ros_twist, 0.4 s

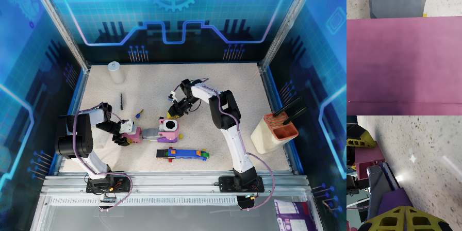R 340 26 44, -42 76 -50, 21 -46 -86, 0. L 241 224 21, -3 -61 -79, -100 3 2, 64. Camera -164 -8 951, 49 1 -87, 0 -100 -2

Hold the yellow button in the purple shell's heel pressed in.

right_twist: {linear: {x: 0.000, y: 0.000, z: 0.000}, angular: {x: 0.00, y: 0.00, z: 0.00}}
right_gripper: {position: 0.000}
left_twist: {linear: {x: -0.001, y: -0.002, z: 0.000}, angular: {x: 0.01, y: -0.01, z: 0.00}}
left_gripper: {position: 0.051}
